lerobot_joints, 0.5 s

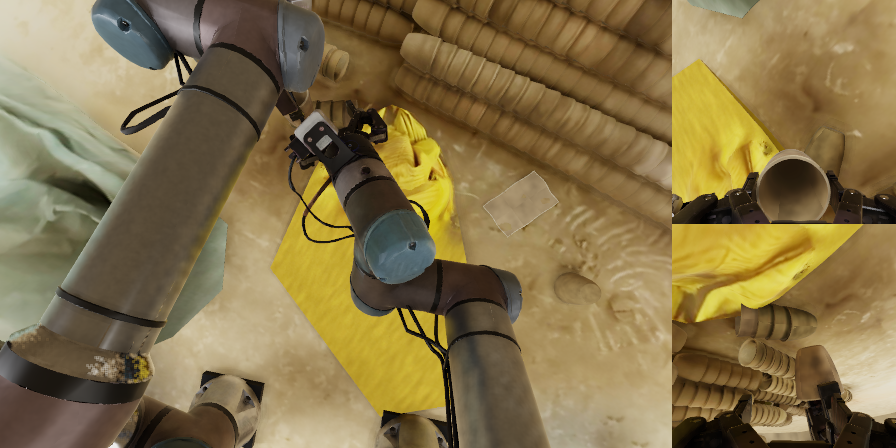R joints 91 -71 124 -192 -63 -11, 615 63 185, 67 46 -58, -48 86 13, 77. L joints 80 -57 73 -92 -108 56, 644 131 151, -28 -27 -92, 84 40 -38, 66. Camera 425 -35 744, 2 9 -100, 17 -98 -9
{"right_j1.pos": 91.0, "right_j2.pos": -71.0, "right_j3.pos": 124.0, "right_j4.pos": -191.7, "right_j5.pos": -62.7, "right_j6.pos": -11.4, "right_grip.pos": 88, "left_j1.pos": 79.7, "left_j2.pos": -56.7, "left_j3.pos": 72.7, "left_j4.pos": -92.0, "left_j5.pos": -108.1, "left_j6.pos": 55.8, "left_grip.pos": 75}

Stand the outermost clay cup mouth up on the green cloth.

{"right_j1.pos": 96.4, "right_j2.pos": -72.0, "right_j3.pos": 119.3, "right_j4.pos": -181.7, "right_j5.pos": -77.9, "right_j6.pos": 10.5, "right_grip.pos": 88, "left_j1.pos": 81.4, "left_j2.pos": -58.2, "left_j3.pos": 76.7, "left_j4.pos": -97.7, "left_j5.pos": -103.3, "left_j6.pos": 56.6, "left_grip.pos": 74}
